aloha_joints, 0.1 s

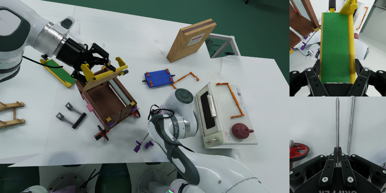R joints -16 -23 40 -149 21 128 48, 367 -212 92, -2 2 -100, -63 -78 -1, 7. L joints -8 -8 -8 -110 -61 93 -16, 440 50 411, -22 -83 -52, 32 -57 76, 73. Camera 150 11 868, 43 -18 -89, -2 -98 19
[-0.140, -0.146, -0.148, -1.915, -1.061, 1.629, -0.282, 0.83, -0.287, -0.401, 0.698, -2.603, 0.367, 2.240, 0.838, 0.08]

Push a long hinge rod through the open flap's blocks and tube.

[-0.140, -0.146, -0.148, -1.915, -1.061, 1.629, -0.282, 0.37, -0.286, -0.395, 0.696, -2.590, 0.368, 2.228, 0.836, 0.00]
